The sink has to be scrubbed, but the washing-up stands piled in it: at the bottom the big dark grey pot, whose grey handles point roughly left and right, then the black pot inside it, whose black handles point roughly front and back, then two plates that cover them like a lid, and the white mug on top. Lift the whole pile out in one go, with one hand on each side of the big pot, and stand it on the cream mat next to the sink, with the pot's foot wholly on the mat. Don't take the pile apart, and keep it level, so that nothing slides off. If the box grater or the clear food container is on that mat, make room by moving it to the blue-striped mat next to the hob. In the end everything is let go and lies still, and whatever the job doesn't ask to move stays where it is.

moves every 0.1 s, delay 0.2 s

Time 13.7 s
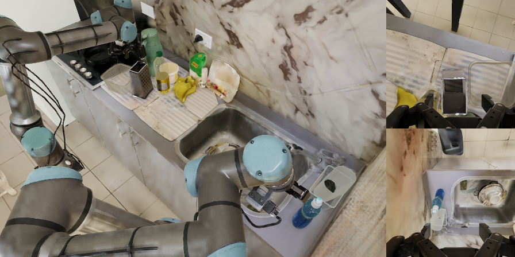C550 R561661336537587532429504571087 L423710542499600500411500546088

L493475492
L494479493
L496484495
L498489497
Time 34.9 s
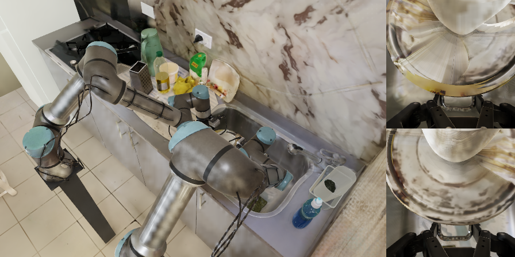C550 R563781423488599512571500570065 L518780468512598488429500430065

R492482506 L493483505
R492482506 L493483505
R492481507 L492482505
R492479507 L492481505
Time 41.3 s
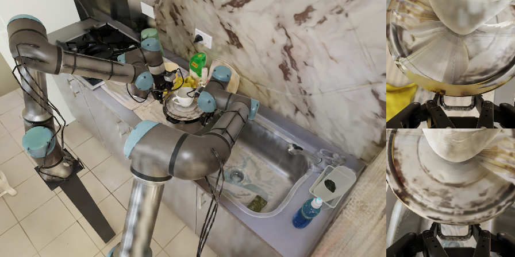C550 R516741465486599509556500583065 L464740501515598491444500417065

R483503515 L483503510499499500490
R483503515500498500490 L483503510
R482503516 L482503511499499500490
R481503517 L480503512
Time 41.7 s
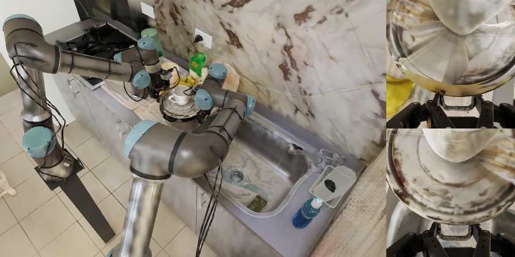C550 R513741468485599509555500584065 L460741504515598491445501416065

R480503518 L480503512
R480503518 L479503512500499501490
R480503518 L479503512
R483503515 L483503510
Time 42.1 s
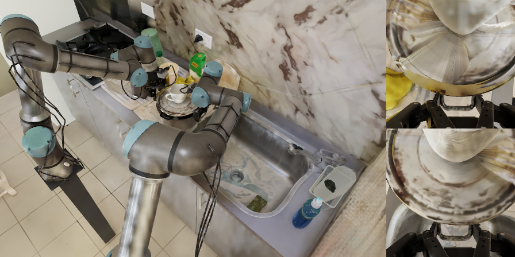C550 R508741472486599509554500584065 L455741507515598491446500416065

R484505514500499500490 L484505510
R485507513 L485507509
R485509513 L485509509
R485510512 L486510508
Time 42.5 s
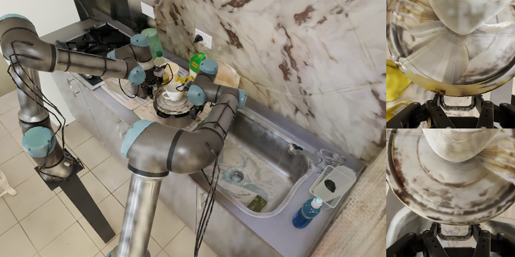C550 R504741475486599509554500584065 L451741510515598491447501415065

R486510512 L487510508
R487510511 L488510507
R489509510 L489510507
R490509509 L491510506
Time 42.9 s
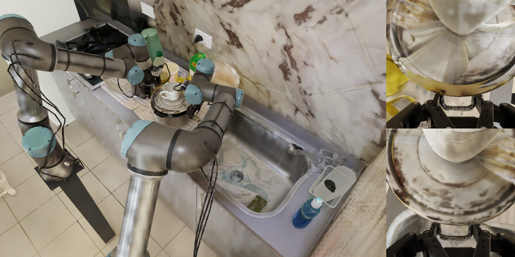C550 R501743478486599509553500585065 L448742512515599491447501415065

R491508508 L492510505
R491508508 L492509504
R492507507 L493509504
R493507507 L493508503
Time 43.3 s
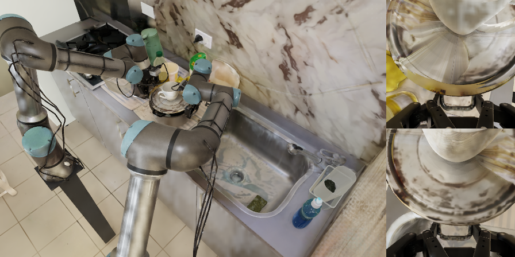C550 R499744479486599509553500585065 L445743514515599491447501415065

R493506506 L494508503
R495507505 L496508502
R496507504 L497509501
R497508503 L498509500
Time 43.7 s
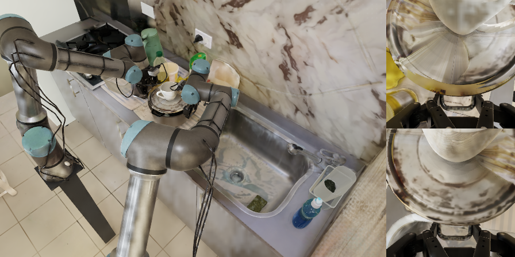C550 R497745481486599509553500585065 L444744515515599491447501415065

R498508503 L499509499
R498508503 L499509499
R498508502 L499509499
R498508502 L499509499
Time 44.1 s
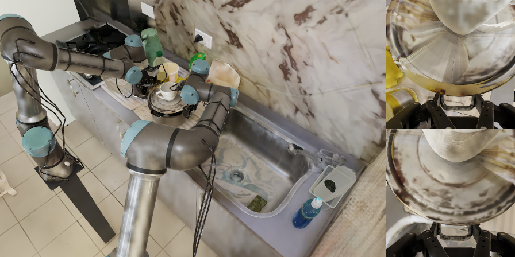C550 R497746481486599509553500585065 L444745516515599491447501415065

R499507502 L499508499
R499507502 L500508499
R499507502 L500508498
R499507501 L500509498
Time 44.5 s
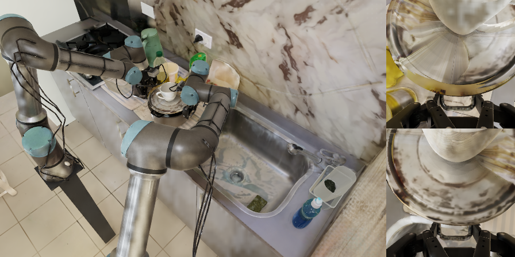C550 R497747481486599509553500585065 L443746516515599492447501415065

R499507501 L500509498
R499507501 L500508498
R499507501 L500508498
R499507501 L500508498
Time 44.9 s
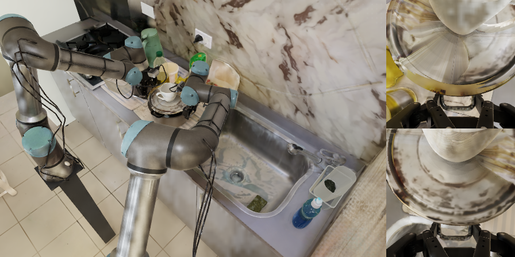C550 R497748481486599509553500585065 L443747516515598492447501415065

R499506501 L500507498
R499506501 L500506498
R499505501 L500505498
R499505501 L500505498
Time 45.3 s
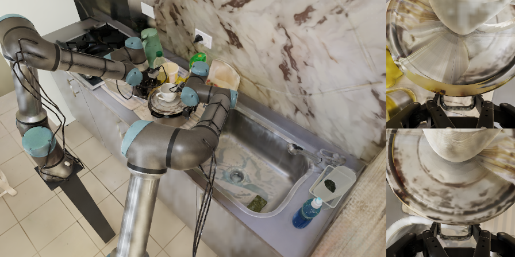C550 R497748481486599509553500585065 L443748516515599492447501415065

R499505501 L500504498
R499505501 L500504498
R499505501 L500503498
R499505501 L500503498
R499505501 L500503498
R499505501 L500503498
R499505501 L500503498
R499505501 L500503498
R499505501 L500503498
R499505501 L500503498
R499505501500500501522 L500503498499500500523
R499505501500500501522 L500503498499500500523
R499505501500500501522 L500503498499500500523
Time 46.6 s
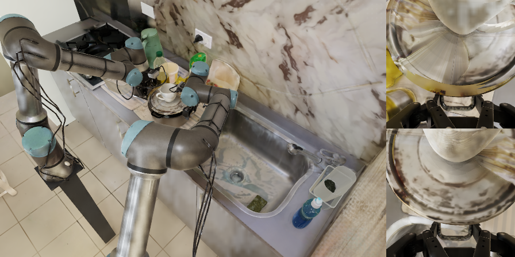C550 R497748481486599509553500585065 L443748516515599491447501415065

R499505501500500501522 L500503498499500500523
R499505501500500500522 L500503498499500500523
R500506500499500500508 L498504499499500501509
R500506500 L498504499
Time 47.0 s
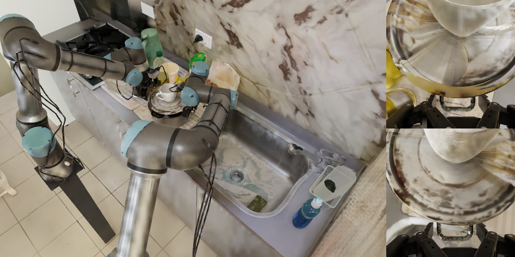C550 R497748482485598509553500585087 L444748516515598491447501415088

R500505499 L498503499
R500503500 L499502499
hold
hold
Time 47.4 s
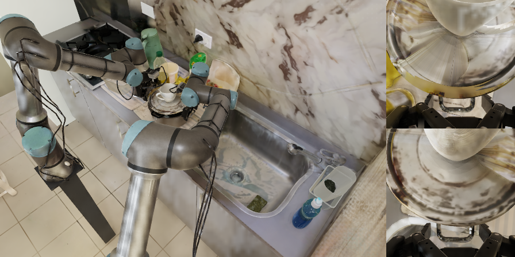C550 R497750481485599509553501585087 L443749515515598490447500415088

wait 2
R500495500 L500495501
R501491499 L499491501
R502485498 L498485502
R503480498 L497480502
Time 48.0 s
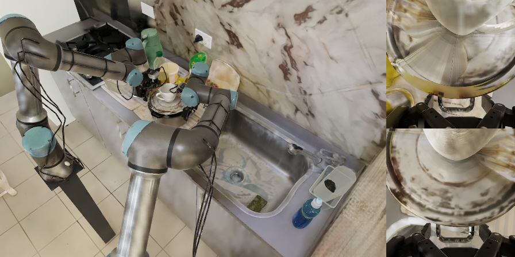C550 R497750481485599508553501585087 L443749515514598490447499415088

R504475498 L497477503
R505473498 L497476503
R505472498 L497475503
R504474498 L497477502
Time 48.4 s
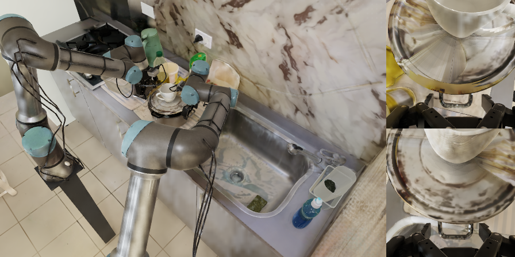C550 R497746481485599508553501585087 L443745516514598490447499415088

R504474498 L497476502
R504474498 L496476502
R505474498 L496475502
R505473498 L496475502
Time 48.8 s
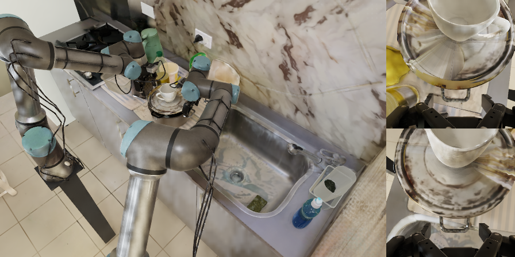C550 R498740480485599508553501585087 L442739516514598490447499415088

R505472498 L496474502
R505474498 L497477502
R504480499 L498482502
R503486499 L499488501
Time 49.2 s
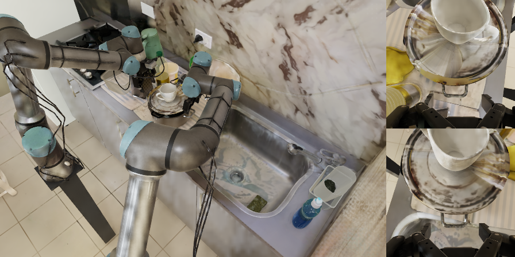C550 R498735480485599508553501585087 L441734517514598490447499415088

R502491499 L499493501
R502494500 L499496500
R501495500 L500497500
R501496500
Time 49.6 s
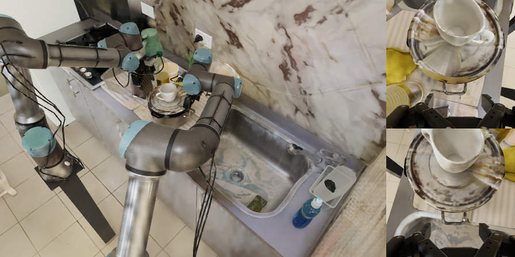C550 R499732480485599508553501585087 L441731517514598490447499415088

R501496500
R501497500
hold
hold
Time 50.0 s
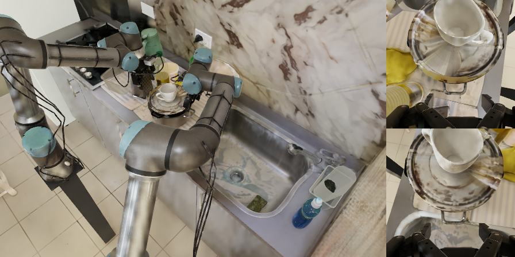C550 R499731480485599508553501585087 L441731517514598490447499415088

hold
hold
hold
hold
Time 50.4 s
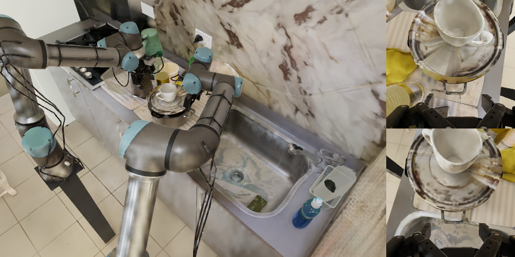C550 R499731480485599509553501585087 L441730517515598490447499415088

hold
hold
hold
hold
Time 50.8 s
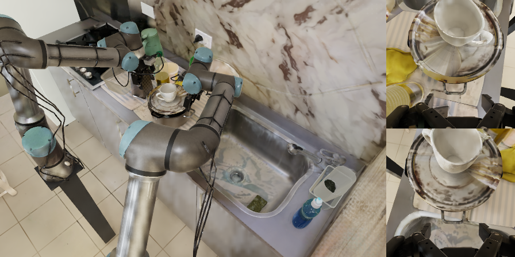C550 R499731480485599509553501585087 L441730517515598490447499415088

hold
hold
hold
hold
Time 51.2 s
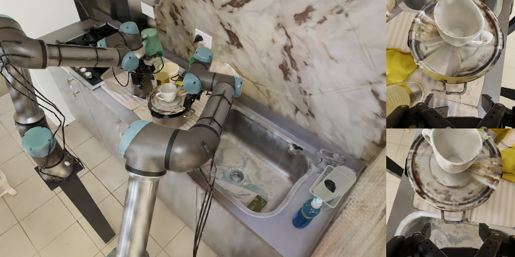C550 R499731480485599509553501585087 L441730517515598490447499415088

hold
hold
hold
hold
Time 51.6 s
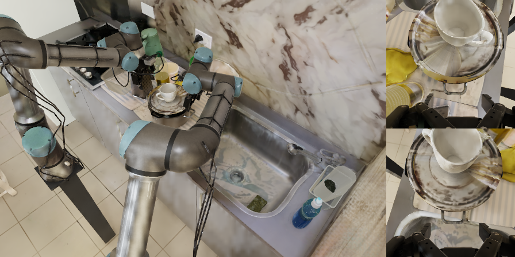C550 R499731480485599509553501585087 L441730517515598490447500415088

done
